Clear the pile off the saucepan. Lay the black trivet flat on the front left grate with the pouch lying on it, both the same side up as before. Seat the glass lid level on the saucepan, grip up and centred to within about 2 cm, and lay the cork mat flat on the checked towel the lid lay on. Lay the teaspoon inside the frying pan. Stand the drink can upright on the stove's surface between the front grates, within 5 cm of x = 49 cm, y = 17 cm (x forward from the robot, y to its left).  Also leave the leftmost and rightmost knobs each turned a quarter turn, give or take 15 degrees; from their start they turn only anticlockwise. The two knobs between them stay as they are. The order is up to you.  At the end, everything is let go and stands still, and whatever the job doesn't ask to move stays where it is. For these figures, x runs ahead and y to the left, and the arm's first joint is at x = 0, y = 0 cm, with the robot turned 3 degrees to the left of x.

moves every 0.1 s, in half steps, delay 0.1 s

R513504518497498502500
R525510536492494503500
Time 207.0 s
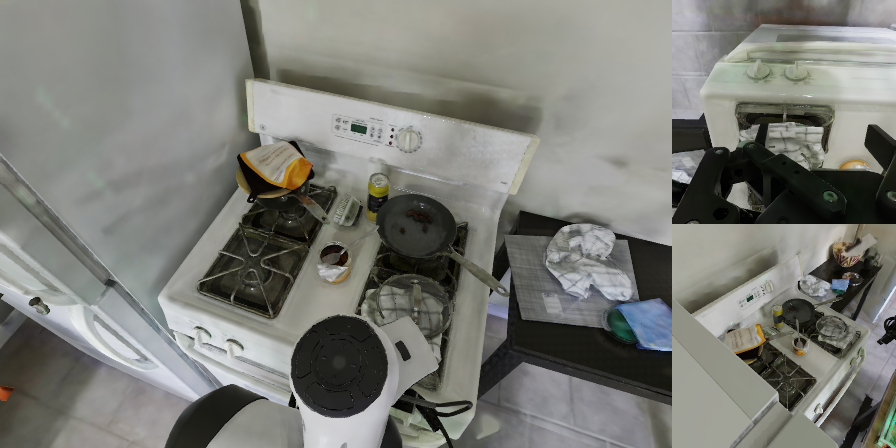C552 R511651287512597520407504535088e469594160

R550518575486490508488
R576524611480484509488
R598528639473480510481
R613536660466478511491
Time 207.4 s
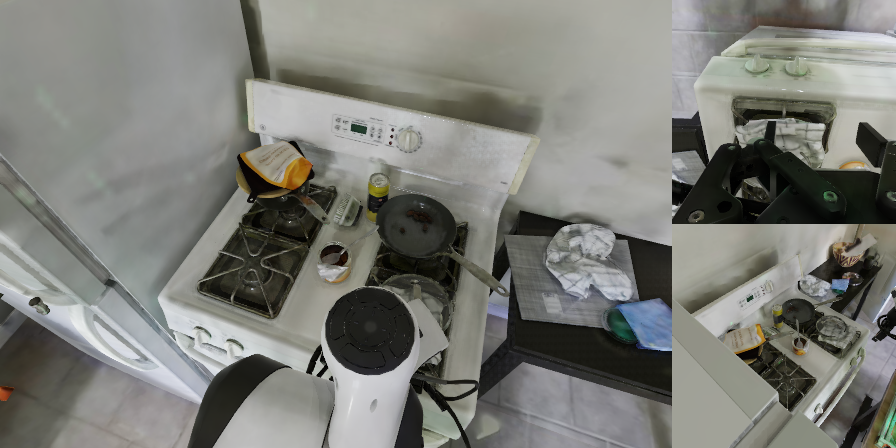C552 R514653292509598517405503532075e472588166

R618540671465478513482
R620544677465478513491
R613552677468478510486
R603556670470480509494
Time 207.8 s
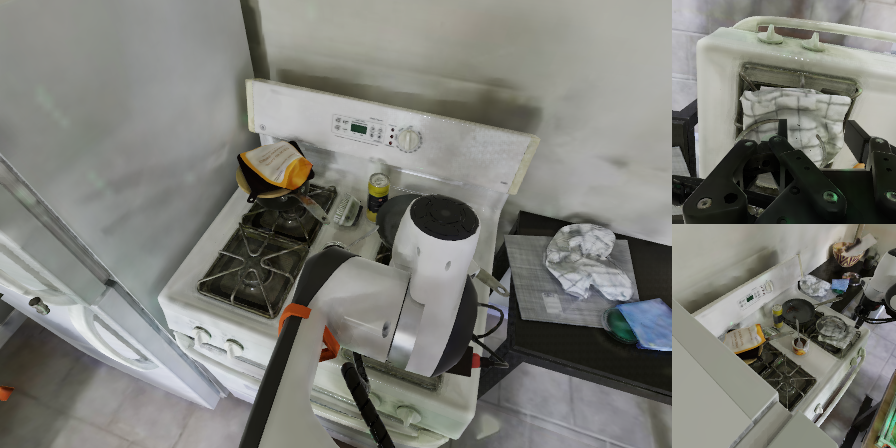C552 R531659314501600503402501521056e486573202

R578562648477486509494
R558566630483490507500
R538554598490494507500
R525538573495496503500
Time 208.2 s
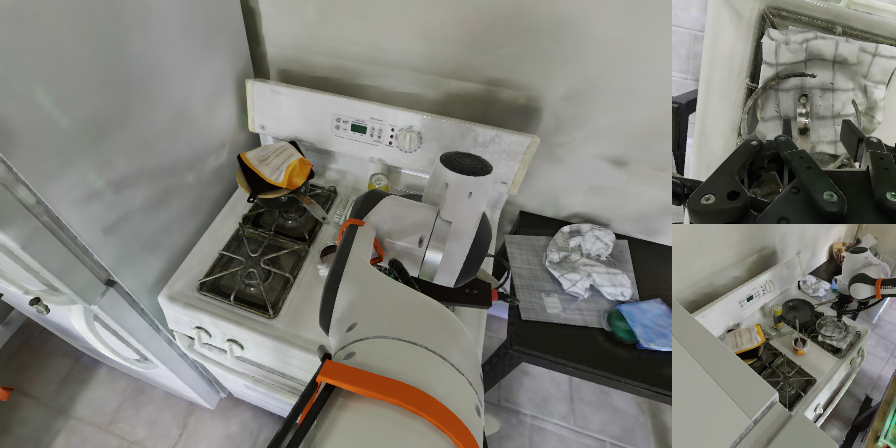C552 R543670334499600492401500515049e496573231

R512514545
R505496528
R500488517
R498486511
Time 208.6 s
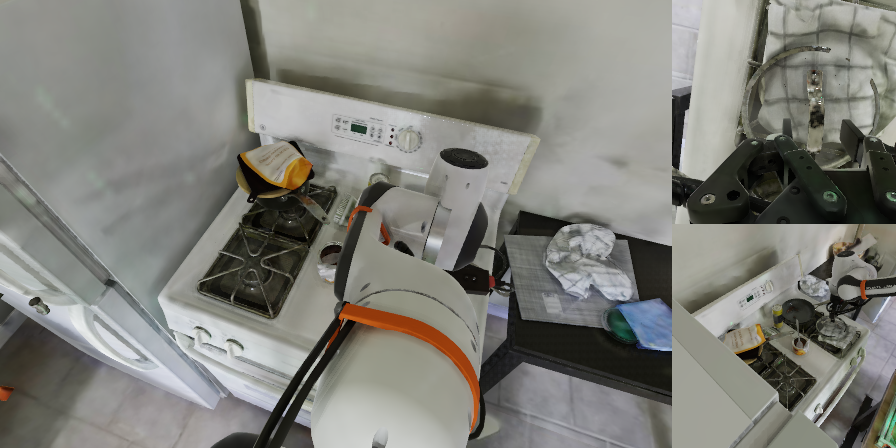C552 R545676340499600490401500514049e499576241

R497488510
R496490508
R497490507
R497490507
R497490507
R497490507
R497490507
R497490507
R498494504
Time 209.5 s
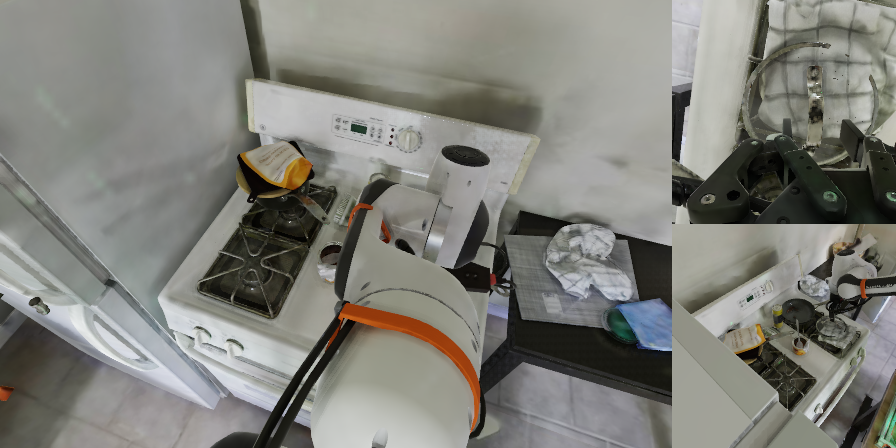C552 R546674341499600491401500514049e499576241

hold
hold
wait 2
R498524501
R498546501
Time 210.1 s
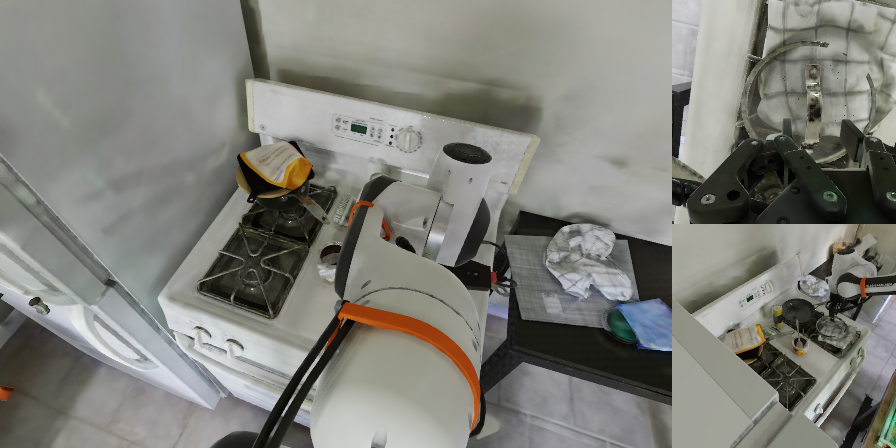C552 R545674341498600491401499513049e499577241

R498560501500498503500
R497568502
R500552503
R501532502
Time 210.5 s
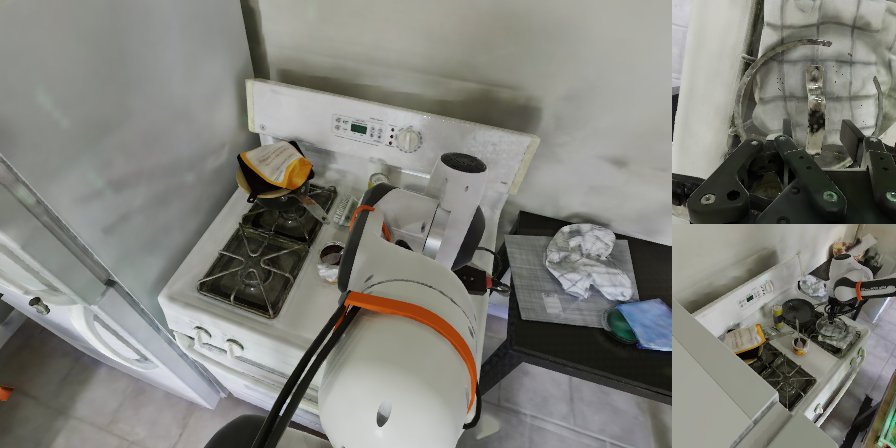C552 R545681341496599489401498513049e500578244

R500514500505500497460
R500504500506500498460
R500502500506500498460
R499504498506500498463
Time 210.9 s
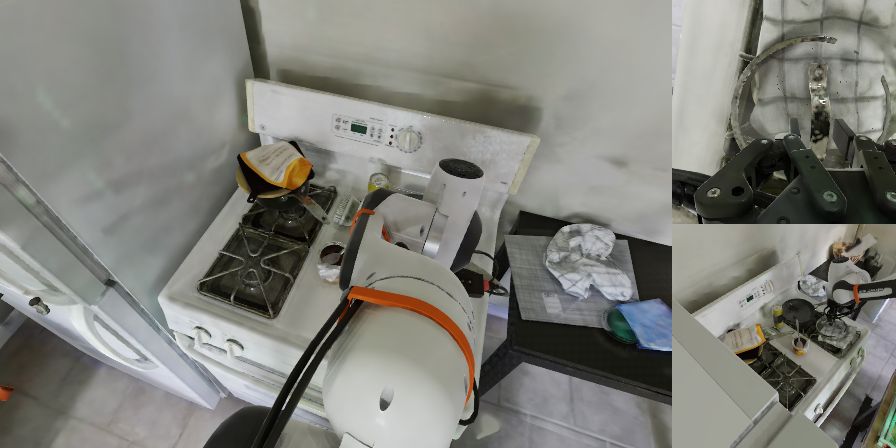C552 R545683342496599488401498513037e500579246

R499504498505500497473
R499504498505500497482
R500504497505500497484
R500504497505500497484
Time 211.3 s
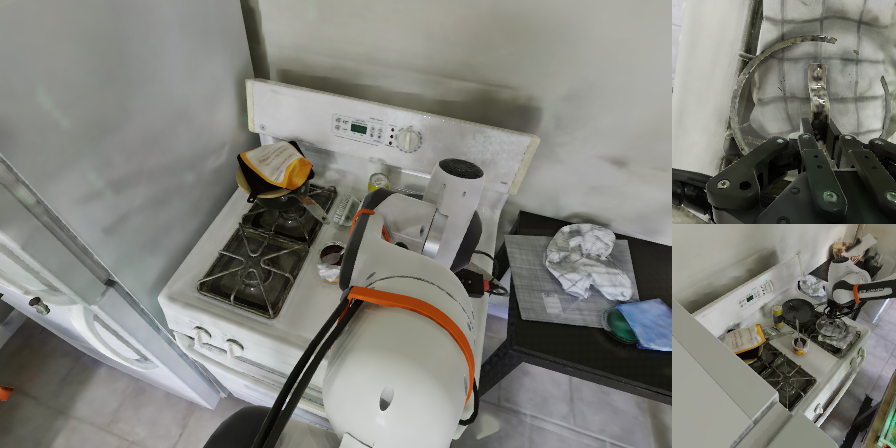C552 R545683342496599488401497513016e500579246

R500504497505500497484
R500502497505500497490
R500502497505500497490
R500502497505500497490
R500502497505500497490
R500502497505500497490
hold
R500502497
R499502496
R495482489
R491460484
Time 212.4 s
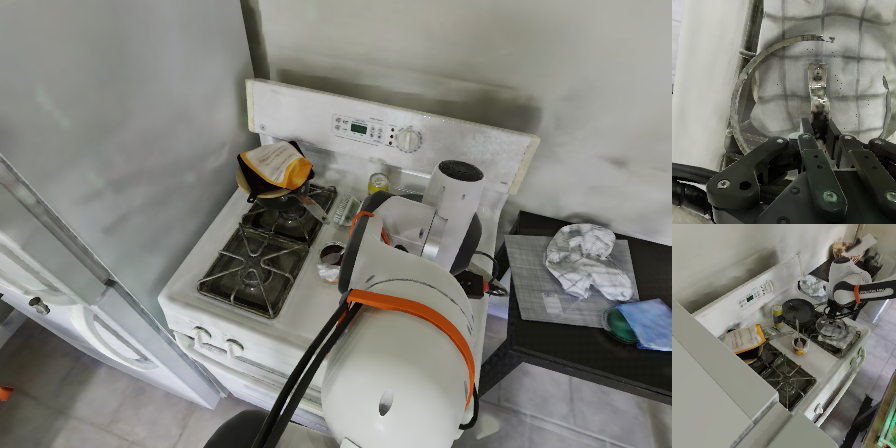C552 R545683342497599490401498513016e500578244

R463432475499502498490
R435404467499506498490
R387414465497512500490
R348434465494518499490
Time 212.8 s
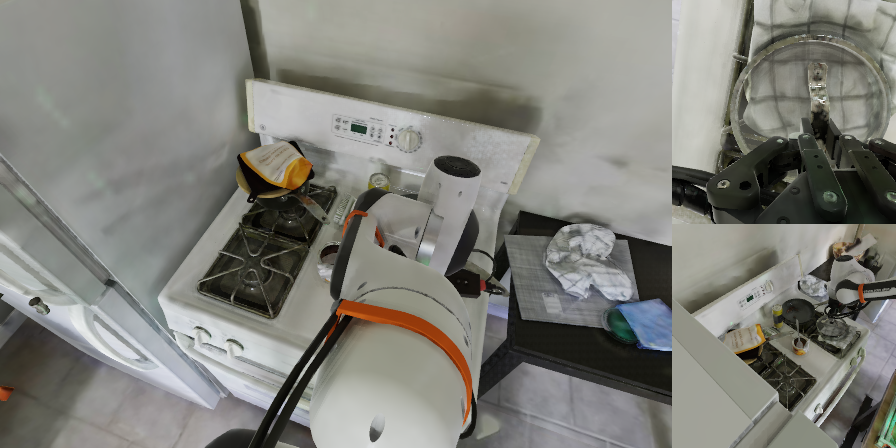C552 R540678341497600492401498513016e498576241

R324462465494522499490
R316482468492524499490
R319490469493526500490
R326490472494528499490
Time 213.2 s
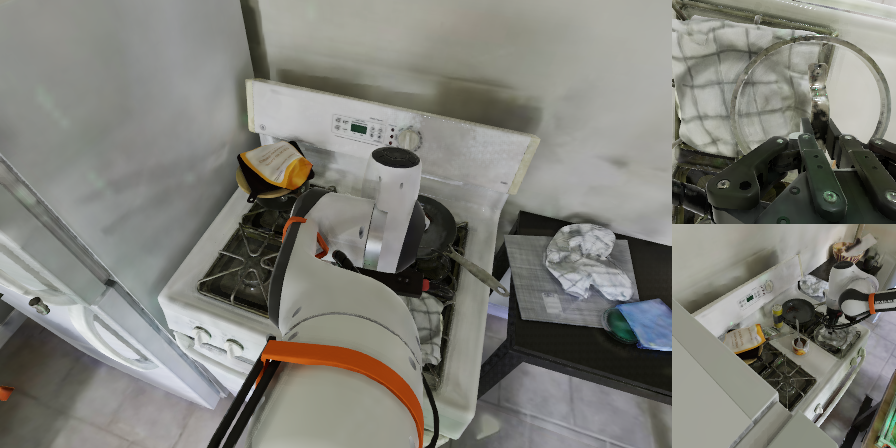C552 R515674339497599490402499522016e492573233

R345512475496526501490
R363532479497524500490
R411562485498518501490
R451582490498512501490
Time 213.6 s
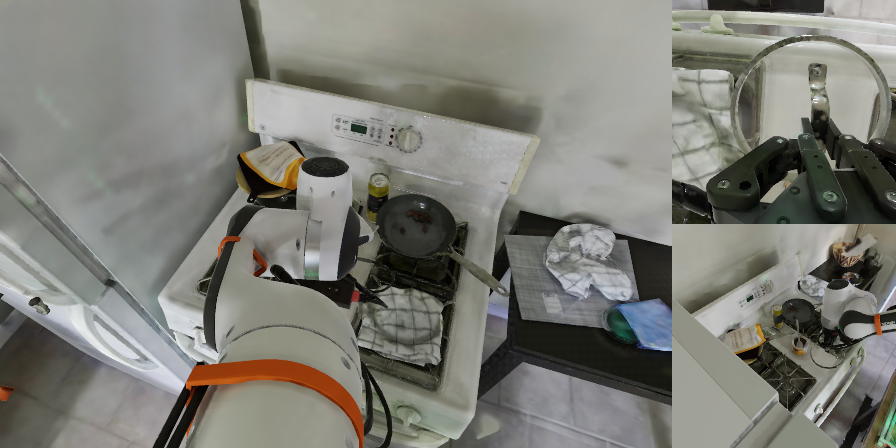C552 R491678336496599489405500531016e488573230

R485576496498508501490
R498564504498508501490
R499534508498506501490
R500510510
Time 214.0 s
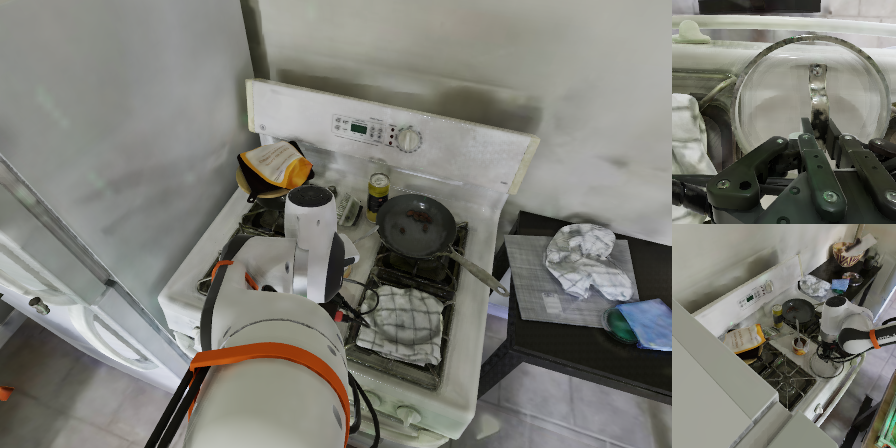C552 R487691334496599488406500533016e488573233

R500494510
R500486510
R500486510
R500486510
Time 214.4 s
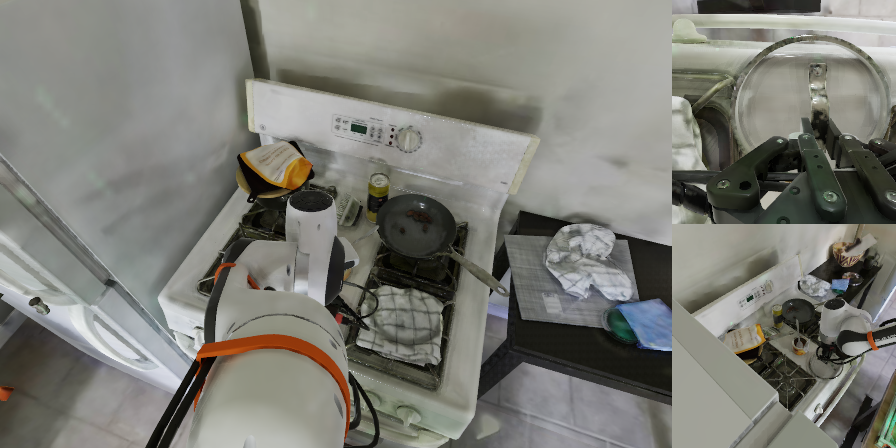C552 R487693334496599488406500534016e488574234

R500486510
R500486510
R500486510
R499486508
R498490504
R496494498
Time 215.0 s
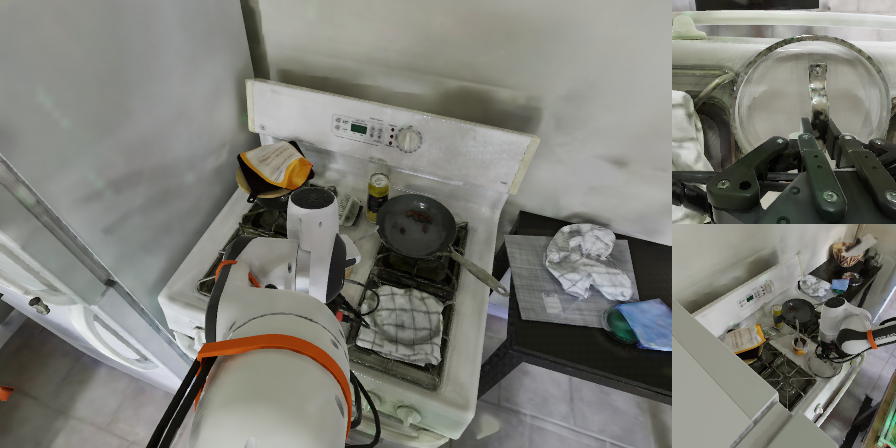C552 R488691335495599490406499535016e488574234

R495498496
R495498493
R495498493
R495498493
R497498495
R497498495
R497498495
R498500494
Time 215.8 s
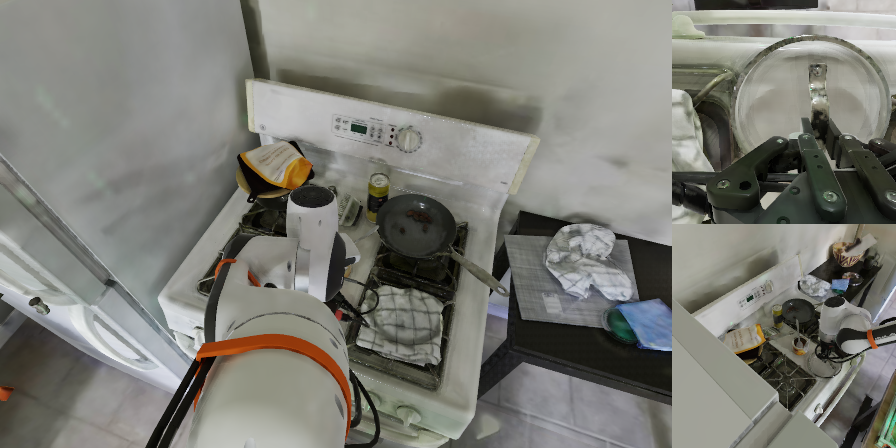C552 R487691336495599489407499535016e488574234

R499500496
R499500496
R499500496
R497500495
R497500495
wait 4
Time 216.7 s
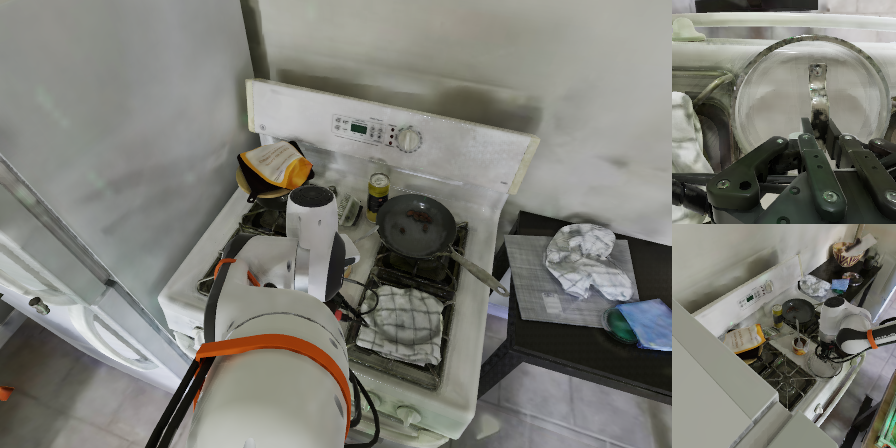C552 R487691335495599489406500535016e488574234

hold
hold
hold
hold
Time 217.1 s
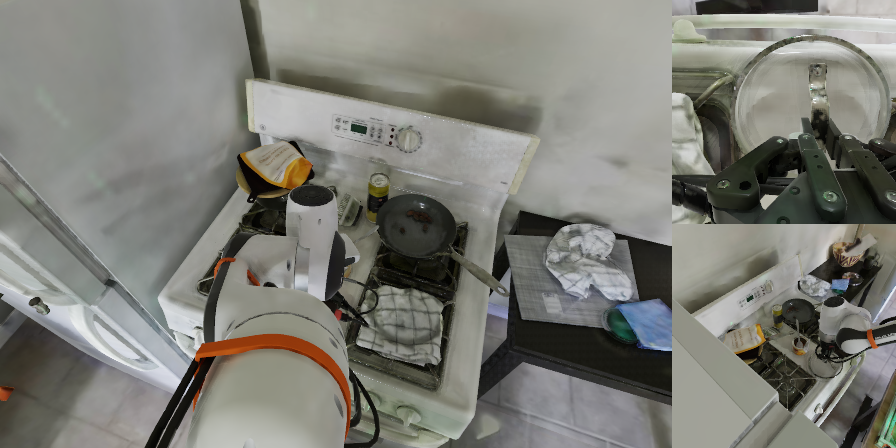C552 R487691335495599488406500535016e488574234

R501508502
R500516500
R500522500
R500524500
R500520503
R501514504
